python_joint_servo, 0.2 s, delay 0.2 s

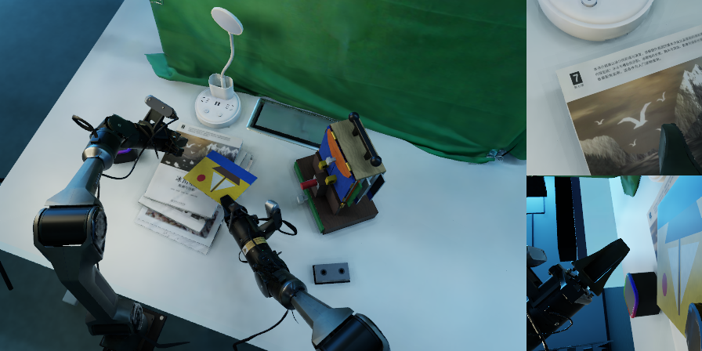R joints 60 122 -68 14 -38 79, 326 183 120, 62 75 -23, -14 -19 -97, 4. L joints 19 104 -74 -42 46 66, 442 364 119, 54 -30 -79, -33 -93 13, 21. Camera 31 -19 1020, 39 15 -91, 35 -94 0
right.servo_j([1.040, 2.133, -1.195, 0.248, -0.658, 1.387])
right.gripper.move(0.004)
left.servo_j([0.336, 1.809, -1.294, -0.737, 0.800, 1.146])
left.gripper.move(0.021)

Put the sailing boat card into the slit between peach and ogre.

right.servo_j([1.046, 2.097, -1.184, 0.265, -0.642, 1.369])
right.gripper.move(0.000)
left.gripper.move(0.020)
